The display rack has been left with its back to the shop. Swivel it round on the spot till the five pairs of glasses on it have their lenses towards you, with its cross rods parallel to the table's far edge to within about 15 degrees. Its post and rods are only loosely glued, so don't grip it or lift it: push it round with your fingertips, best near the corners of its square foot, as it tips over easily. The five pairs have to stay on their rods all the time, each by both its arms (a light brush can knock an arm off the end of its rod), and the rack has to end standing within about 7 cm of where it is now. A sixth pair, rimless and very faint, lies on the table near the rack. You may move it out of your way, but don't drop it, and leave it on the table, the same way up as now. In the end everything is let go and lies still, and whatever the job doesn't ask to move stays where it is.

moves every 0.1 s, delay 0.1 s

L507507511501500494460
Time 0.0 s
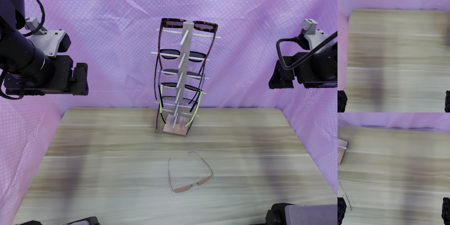C548 R577571338495587548600501509094 L443571326496588547600502505094

L514515523501500489460
L517518527502500487460
L522522532502501483460
L525522533502501482462
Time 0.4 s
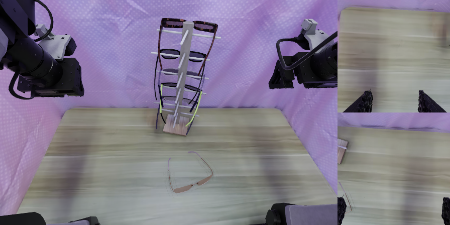C548 R577571338495587548600501509094 L445576330502589546600495506036

L526521532502501481482
L527524532502501481500
L528525531501501480500
L528525531501501480500
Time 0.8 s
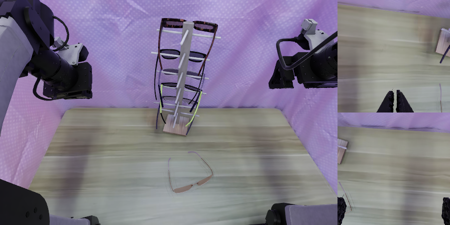C548 R577571338495587548600501509094 L451585338515588544598480506006

L529525531501501480500
L530527530500501479500
L529525529501502480500
L530525529501502479500
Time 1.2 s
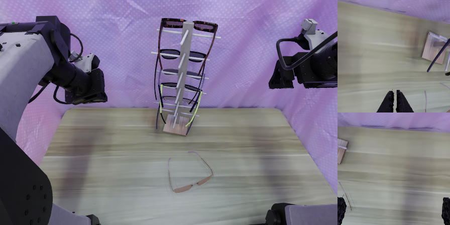C548 R577571338495587548600501509094 L457595346530586542593464508006

L531526528501502479500
L531525526500502480500
L531525525500503479500
L532525525500503479500
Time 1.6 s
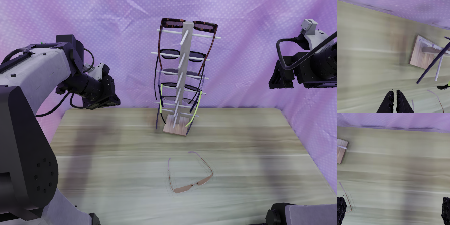C548 R577571338495587548600501509094 L464606353544581539586450508006

L531525523500502479500
L533526522500503478500
L534526521500503478500
L532524520500503478500
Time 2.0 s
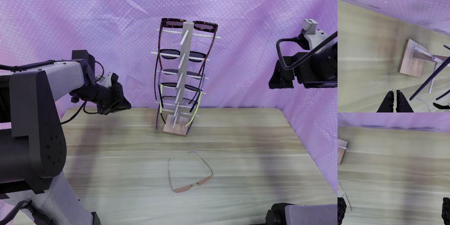C548 R577571338495587548600501509094 L470616359557573537576436510006

L532525517499503480500
L532526514498504481500
L531525511497504482500
L524517507498504486500
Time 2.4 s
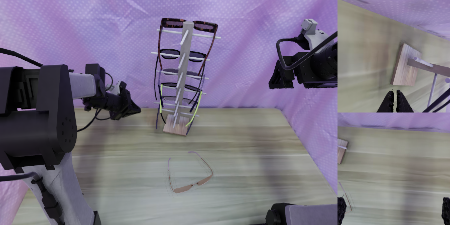C548 R577571338495587548600501509094 L478627364568565534566426511006

L522513507498503487500
L521509507499503488500
L521510507499503488500
L520510505499504489500
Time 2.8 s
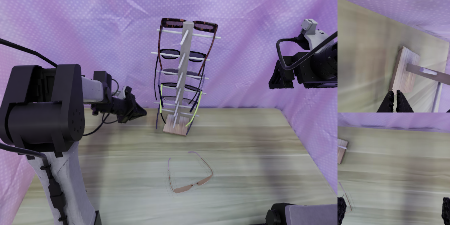C548 R577571338495587548600501509094 L482633366573560532560421512006

L517506505499503490500
L515503504499503492500
L513503502499503492500
L511503500499503493500
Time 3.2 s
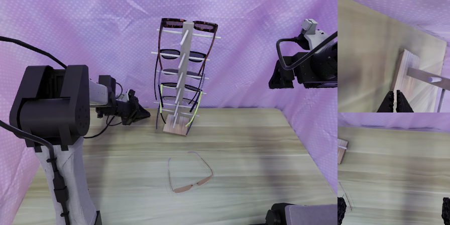C548 R577571338495587548600501509094 L485636368576557531556418513006

L510504499498502493500
L510505498498502493500
L510504497498502494500
L510504496498503494500
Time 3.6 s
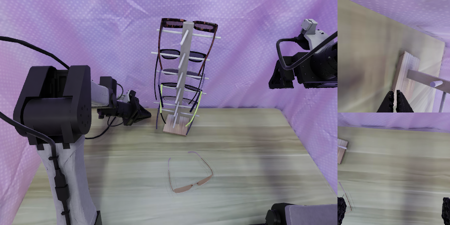C548 R577571338495587548600501509094 L486637368577555531554417513006

L509503495497503494500
L509503495497503495500
L509503495498503495500
L508502495498503495500
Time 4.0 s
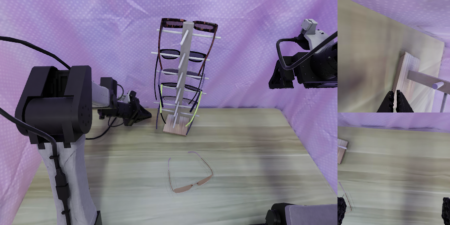C548 R577571338495587548600501509094 L486638368578554531553416513006

L507501496498502496500
L505500497499501497500
L502499499
hold
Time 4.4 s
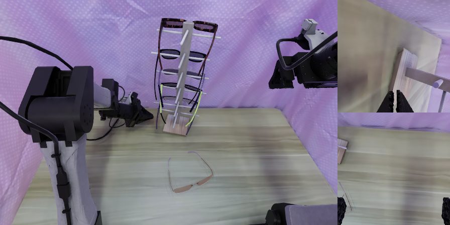C548 R577571338495587548600501509094 L488638368580552529550415513006

hold
hold
hold
hold
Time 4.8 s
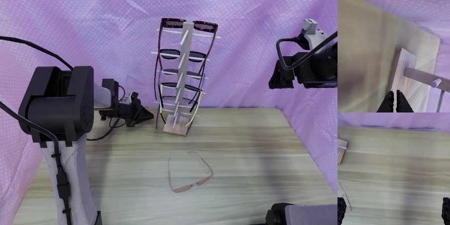C548 R577571338495587548600501509094 L489638367581551529550414513006

hold
hold
R500500500500500500460 L501500508501500501500
R500500500500500500460 L503499516502499502500
R500500500500500500460 L508504519500500503500
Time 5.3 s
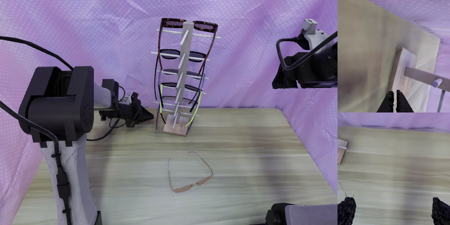C548 R577571338495587548600501509065 L489639367581551528550414514006

R500500500500500500460 L513507521499500503500
R500500500500500500460 L517512513494501503500
R500500500500500500474 L519517503489501503500
R500500500500500500492 L521516498488503501500
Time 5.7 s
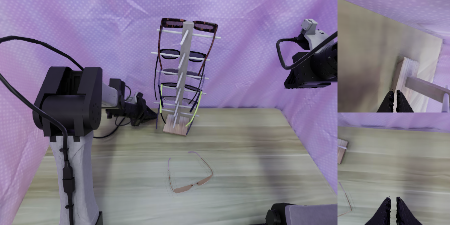C548 R577571338495587548600501509004 L494642371582552525550415515006

L523513495487505499500
L519507495491507499500
L515501495494508499500
L513499494496507500500
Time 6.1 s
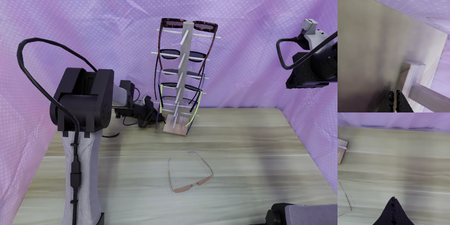C548 R577571338495587548600501509000 L500646371583553517550415519006

L513499494497507500500
L518499492497508500500
L523499491497509499500
L528499489497511500500
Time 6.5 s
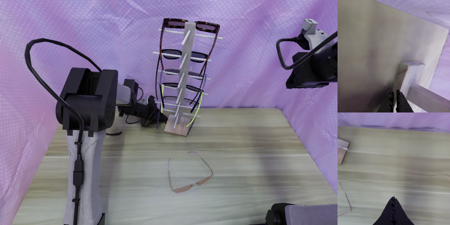C548 R577571338495587548600501509000 L504646371584553512551416518006

L529499488496512500500
L528498490497512500500
L525497492498510499500
L518496494499506500500
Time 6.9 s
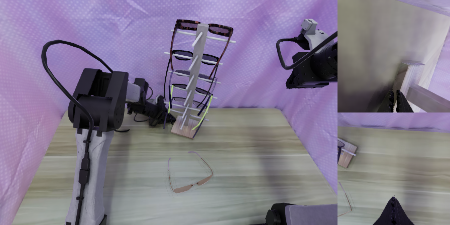C548 R577571338495587548600501509000 L511646370585553504552416514006

L513496495500503500500
L498489504502499499500
L484482512504495499500
L474479515505491499500
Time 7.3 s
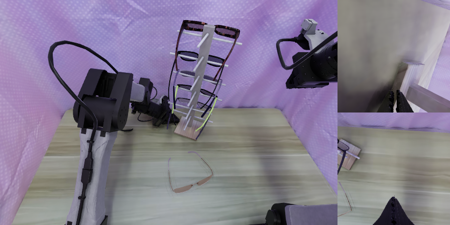C548 R577571338495587548600501509000 L515646369585552501552415512006

L467475515507488499500
R495508511501499506500 L458472511507485501500
R490516521501498512500 L454469508508484503500
R487520526501497514500 L460468509509486504500
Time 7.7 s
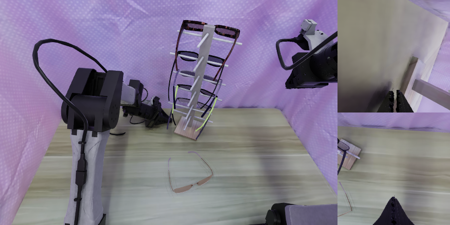C548 R577571339494587548600501509000 L508646369586551508549415517006

R485524530502497517500 L462470504508485504500
R483524530503496518500 L462474497505483504500
R483524528503496519500 L461478491502482504500
R482526529502496519500 L460478491502481504500
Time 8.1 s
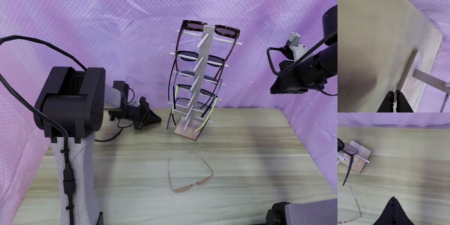C548 R574581344482588544598515511000 L496642366583552521548415524006

R482528529502497520500 L460478492503481504500
R482529528501497520500 L462480490503482504500
R481530528501497520500 L463481490504482504500
R480529528502497520500 L464482489504482505500
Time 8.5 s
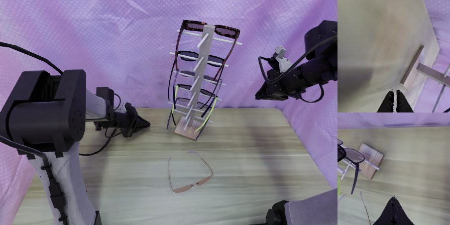C548 R570592351466585540594531513000 L486640358577554532543417536006

R479529527502497520500 L465483488504481505500
R476528526502496520500 L466484488504481505500
R474527525502496519500 L466485489504481504500
R472528524502495519500 L466487488504481504500
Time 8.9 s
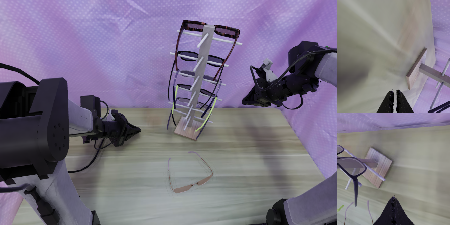C548 R565606358450579536587548513000 L476638349569556545536419546006

R478516517503496515500 L474487496505486504500
R476517517503496516500 L475488495505486504500
R475519518502496517500 L473488493505485505500
R473527519501496519500 L470490487504482505500
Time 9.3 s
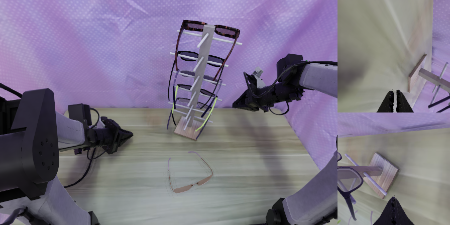C548 R560614363440572535580559514000 L470638344563557553530419551006

R472534516498496519500 L469490485505481505500
R473533514498496519500 L471491486505482504500
R474530514499497518500 L472493486504483504500
R479518510500497514500 L478492494504487504500
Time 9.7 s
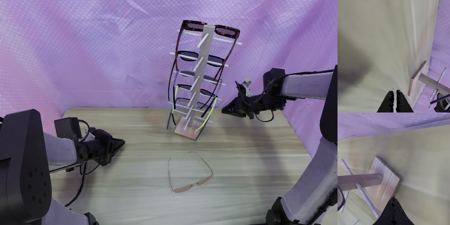C548 R555626367431566531571569512000 L464638336554557561522420555006

R481513511501497513500 L480492494505488504500
R483509513502497512500 L481493493505488504500
R483511513501497512500 L481494490504488504500
R484510512501497511500 L482493493504489504500
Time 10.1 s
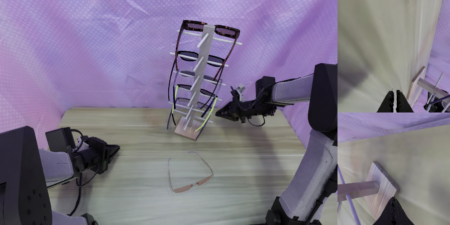C548 R551635370425559530564576511000 L460638330547557568514419558006

R486504512502497510500 L483492497504491504500
R488499509502498508500 L486494498504492504500
R489498507502498507500 L488495499503493504500
R489498504501498507500 L490496499503494504500
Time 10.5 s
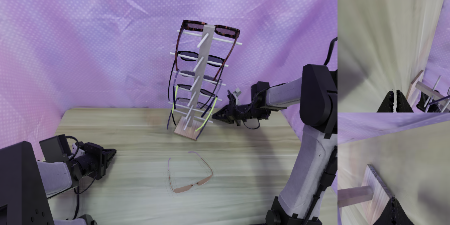C548 R550640372422555529560579510000 L458638327543556571509419558006

R489502501500497507500 L489496501503494504500
R489504498499497507500 L488496501503494504500
R489504497499497506500 L488495501503494504500
R490501498499498506500 L488494503503495505500
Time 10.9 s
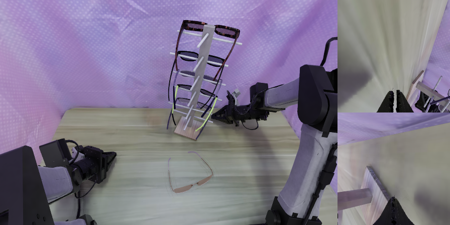C548 R549641372421554529559580510000 L458639325542556571507420559006

R490500497499498506500 L489493504504496505500
R491500497499498505500 L490493505504496505500
R491500496499497505500 L490494505503497505500
R491501495498497505500 L490494505503497505500
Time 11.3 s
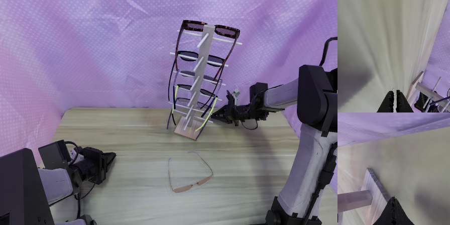C548 R549641373421553530558581510000 L458640325541556572505420559006

R491501495498497505500 L490493506503497506500
R492500496499498504500 L491494505503497505500
R495499497500499503500 L493495504502498504500
R498498498 L495498503
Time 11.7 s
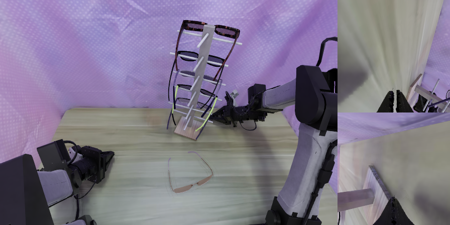C548 R547641372418551527555583510000 L456638326538556574507419558006

L497499502
L499499502
L499498502
L499498502
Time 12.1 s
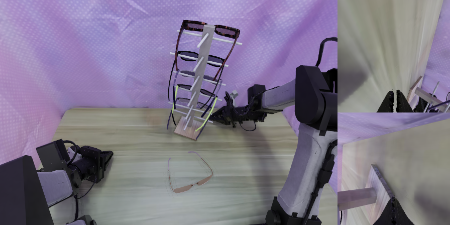C548 R546641372418550527554584511000 L456638326536556574507419558006

L500498502
L500498502
L500498502
hold
hold
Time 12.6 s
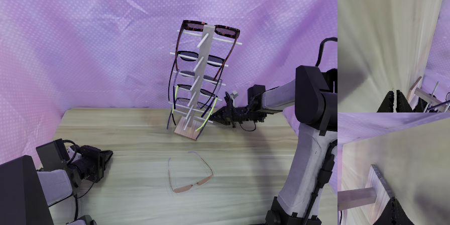C548 R546641372418550527554584510000 L455638326536556575508418557006

hold
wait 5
R498501505497501498500
R497502509494501496500
R490505511490500495500
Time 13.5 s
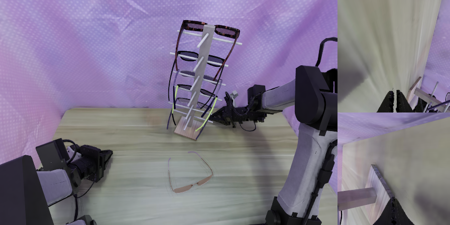C548 R546641372418550527554584510000 L455638326536556575508418557006

R484509510488499495500
R482520499481498495500
R484529489474499495500
R486532483469500494500
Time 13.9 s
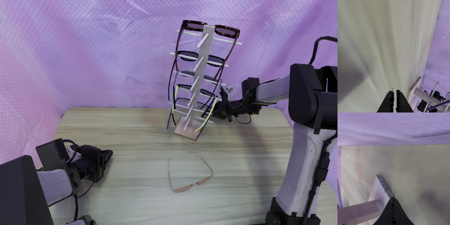C548 R542639376419553525556582509000 L455638326536556575508418557006

R486531480467500494500
R489523480474498494500
R494516480480496495500
R499511480485496495500
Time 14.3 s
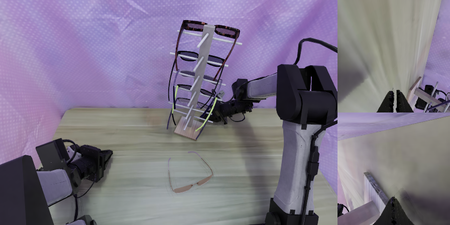C548 R538645374420560509559580490000 L455638326536556575508418557006

R500510481488495496500
R500508473489495496500
R499506465489494496500
R499506461489494496500
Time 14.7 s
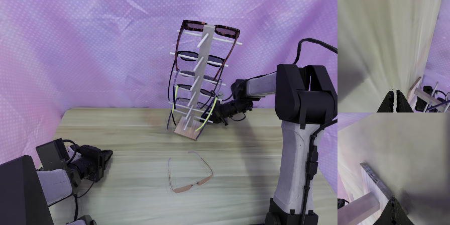C548 R538645371421562504560578485000 L455638326536556575508418557006

R498505456489493495500
R496501457490492494500
R495501457490491493500
R493501458490490491500
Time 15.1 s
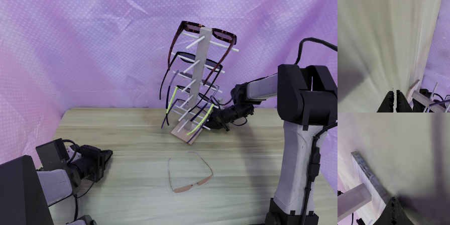C548 R538647363422563498562577482000 L455638326536556575508418557006

R493501458491490490500
R492501460491491489500
R492501462491492489500
R491501474496494488500
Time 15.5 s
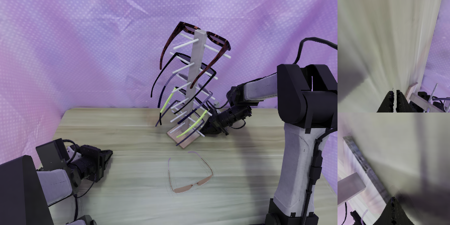C548 R535647354427567490568572484000 L455638326536556575508418557006

R490501484500496488500
R488501489500498489500
R487501494500499491500
R490501496498501493500
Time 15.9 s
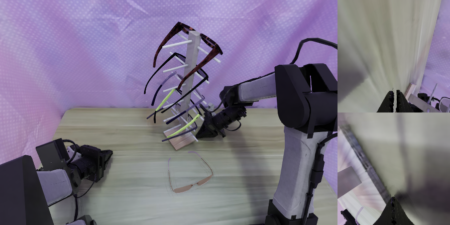C548 R531647349433573487574566488000 L455638326536556575508418557006

R493500494497501495500
R496500491495501496500
R496500488494500497500
R496500485494500497500
